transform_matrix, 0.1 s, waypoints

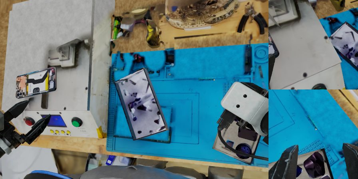R 213 -163 151, 45 60 -66, 84 -54 8, 40. L 159 280 240, 73 -33 -59, -37 -93 6, 82. Camera 156 -196 708, 11 42 -90, 6 -91 -42
right matrix: 0.306 0.839 0.450 0.213 0.593 -0.537 0.600 -0.163 0.745 0.083 -0.662 0.151; gripper: 0.040
left matrix: 0.569 -0.374 0.732 0.159 -0.182 -0.926 -0.331 0.280 0.802 0.055 -0.595 0.240; gripper: 0.082

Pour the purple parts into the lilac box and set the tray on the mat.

right matrix: 0.192 0.915 0.355 0.217 0.716 -0.378 0.587 -0.146 0.671 0.142 -0.727 0.130
